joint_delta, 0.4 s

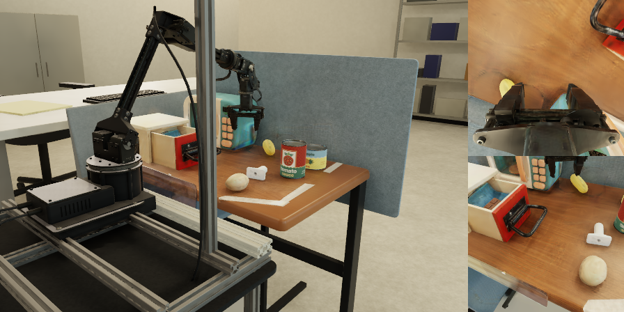R joints 3 31 -13 7 65 -35, 416 32 91, 4 7 -100, -57 82 4, 48. Camera -376 -651 321, 71 65 -29, 68 -74 0

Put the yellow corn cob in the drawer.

R459692226555530355501
